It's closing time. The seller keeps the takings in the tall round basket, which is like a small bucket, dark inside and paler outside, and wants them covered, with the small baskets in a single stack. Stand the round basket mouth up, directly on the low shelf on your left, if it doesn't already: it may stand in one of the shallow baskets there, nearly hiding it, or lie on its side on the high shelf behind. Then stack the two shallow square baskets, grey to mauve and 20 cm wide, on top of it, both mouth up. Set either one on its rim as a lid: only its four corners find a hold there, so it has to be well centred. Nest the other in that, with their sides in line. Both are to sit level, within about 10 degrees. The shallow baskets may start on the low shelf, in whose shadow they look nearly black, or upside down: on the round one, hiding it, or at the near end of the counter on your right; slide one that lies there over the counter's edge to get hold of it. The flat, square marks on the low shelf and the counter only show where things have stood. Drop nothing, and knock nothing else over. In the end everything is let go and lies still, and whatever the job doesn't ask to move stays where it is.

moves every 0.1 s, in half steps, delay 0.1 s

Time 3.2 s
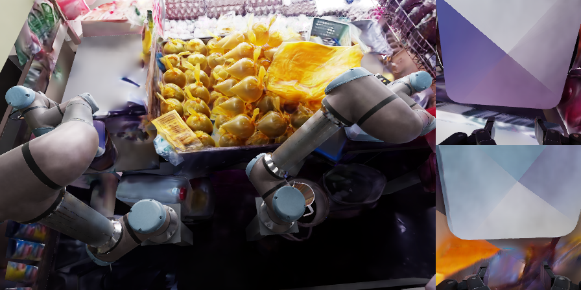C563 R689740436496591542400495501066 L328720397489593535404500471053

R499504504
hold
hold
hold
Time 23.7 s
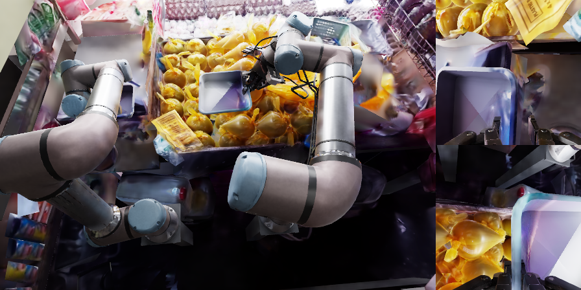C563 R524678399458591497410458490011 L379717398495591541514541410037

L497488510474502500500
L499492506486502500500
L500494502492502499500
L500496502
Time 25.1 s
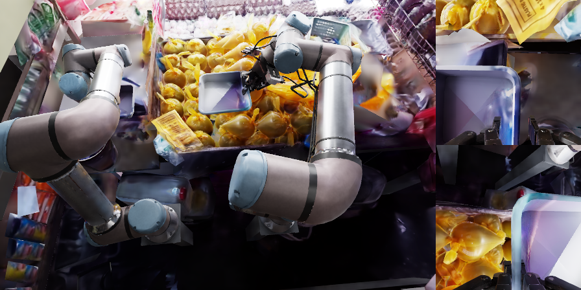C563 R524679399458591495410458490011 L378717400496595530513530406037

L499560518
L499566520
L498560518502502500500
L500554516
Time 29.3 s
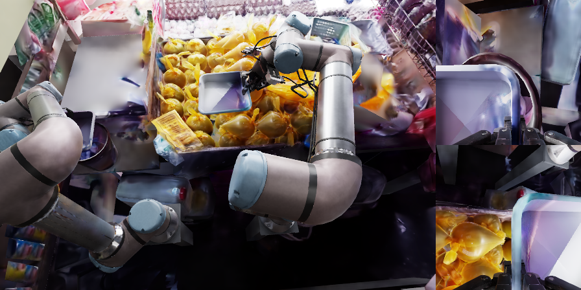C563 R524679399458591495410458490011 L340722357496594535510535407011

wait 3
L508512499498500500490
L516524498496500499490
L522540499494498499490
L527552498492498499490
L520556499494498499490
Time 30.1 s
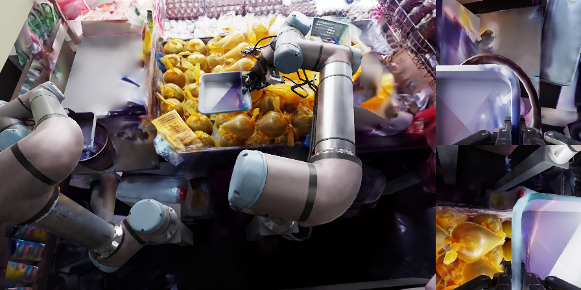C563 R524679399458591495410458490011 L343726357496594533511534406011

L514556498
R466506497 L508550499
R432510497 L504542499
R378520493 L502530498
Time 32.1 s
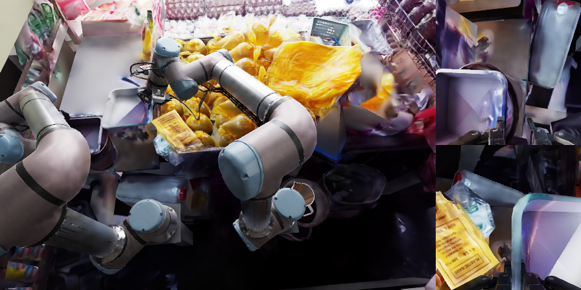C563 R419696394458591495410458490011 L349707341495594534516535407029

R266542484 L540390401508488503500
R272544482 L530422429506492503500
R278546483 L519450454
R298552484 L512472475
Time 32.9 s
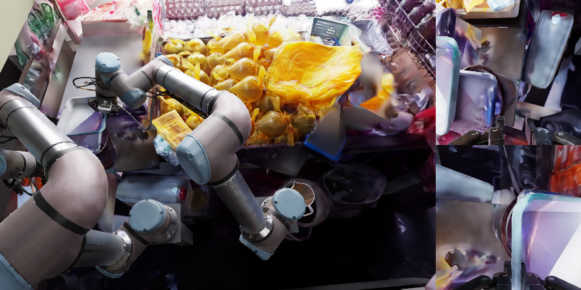C563 R368709390458590496410457491011 L354693329492593537520538410029

R392554489
R426538492
R454526494
R476514497
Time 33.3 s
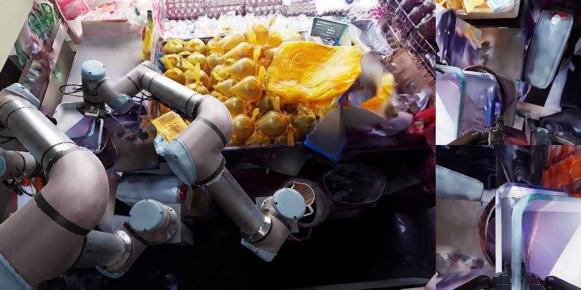C563 R357714390457590496410457491011 L354693329492593537520538410029

R488508496
R494504497
R498504498
hold
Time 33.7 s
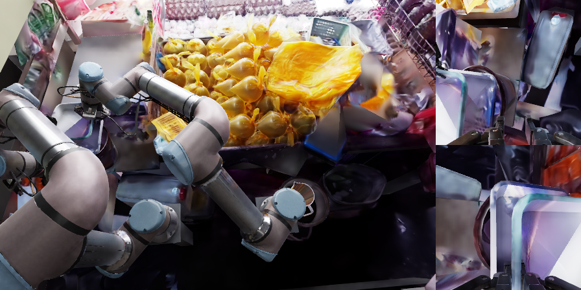C563 R356714389458590496410457491011 L354693329492593537520538410029

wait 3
R504508488502498498490
R507516477503494496490
R509528463505492495490
R512534455507490495490
R509536463506492497490
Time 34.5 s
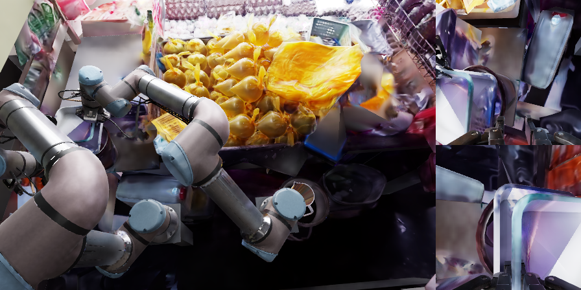C563 R357718386460591495409460489011 L354693329492593537520538410029

R506540473505494497490
R504536484
R501530492
R501520496
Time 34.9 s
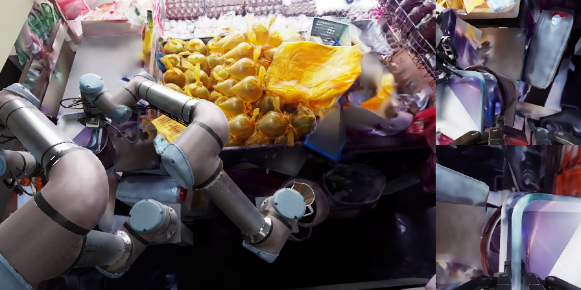C563 R358723383461592496409461486011 L354693329492593537520538410029

R500514500
R500510500
R500506500
hold
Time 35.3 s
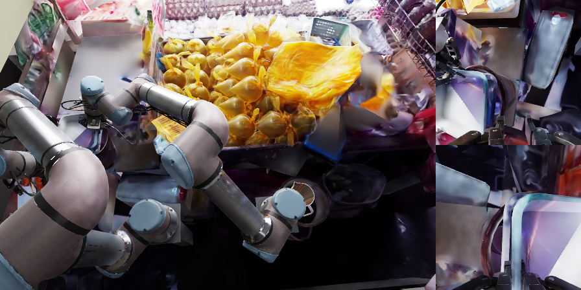C563 R358725383461592496409461486011 L354693329492593537520538410029

hold
hold
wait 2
R500500500502500502518
R500500500502498502518
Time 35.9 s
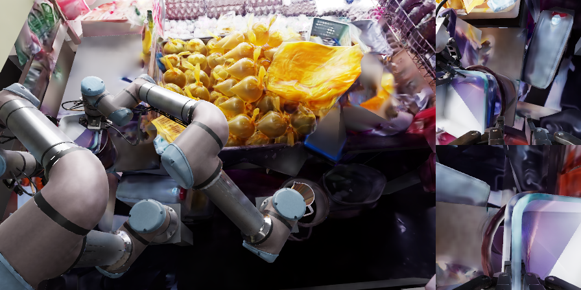C563 R358725383461592496409461485011 L354693329492593537520538410029

R506484501502498502518
R512468502502498502518
R522440503500500502515
R530416504
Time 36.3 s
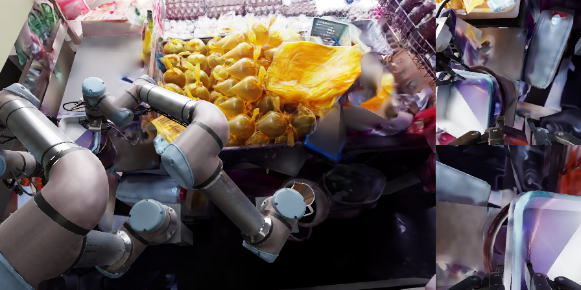C563 R359724383461592497409461485029 L354693329492593537520538410029

R544400506
R555390508
R577376513
R595368517
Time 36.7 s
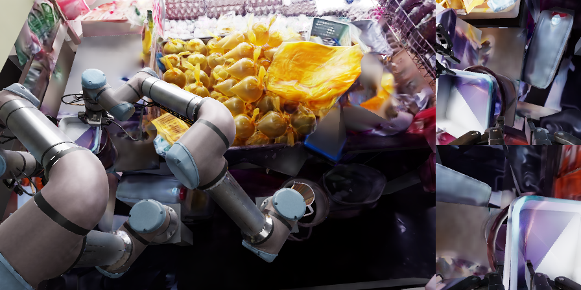C563 R365711384460592496409460485029 L354693329492593537520538410029

R595378517
R589390516
R563420511
R541446508
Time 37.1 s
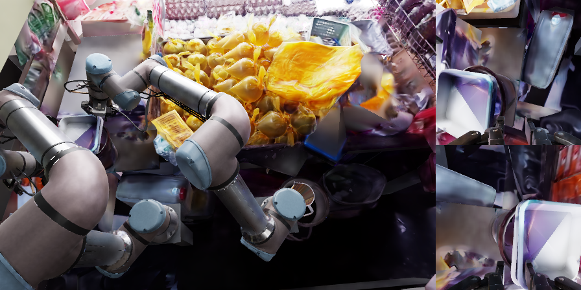C563 R375700386460592496409460485029 L354693329492593537520538410029

R524466503
R512480502
R506486501
R502490500
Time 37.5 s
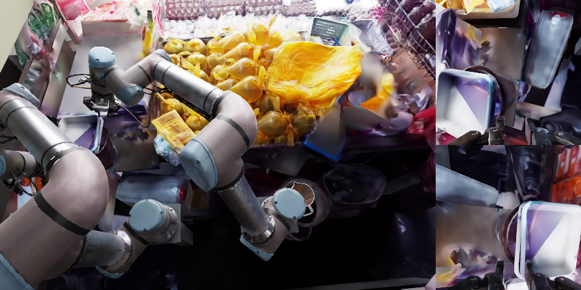C563 R378697386460592496409460485029 L354693329492593537520538410029

R500494500
hold
hold
hold
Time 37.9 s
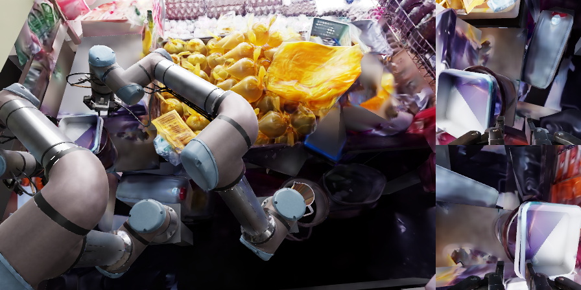C563 R378696386460592496409460485029 L354693329492593537520538410029

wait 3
R498504500
R500504500
R500504500
R500504500
R500504500
R500504500
hold
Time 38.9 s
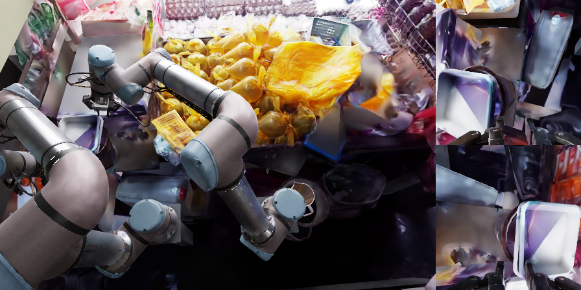C563 R378696386460592496410460485029 L354693329492593537520538410029

hold
hold
hold
hold
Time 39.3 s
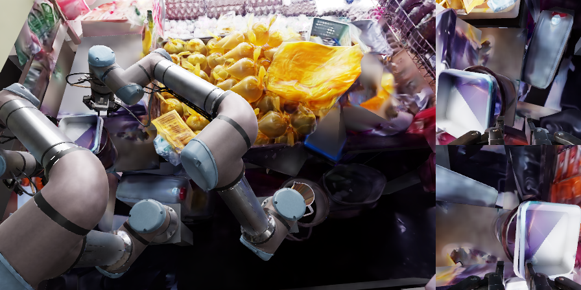C563 R378696386460592496410460485029 L354693329492593537520538410029

hold
hold
hold
hold
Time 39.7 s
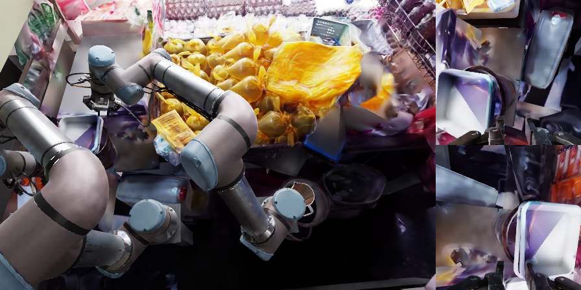C563 R378696386460592496409460485029 L354693329492593537520538410029

done
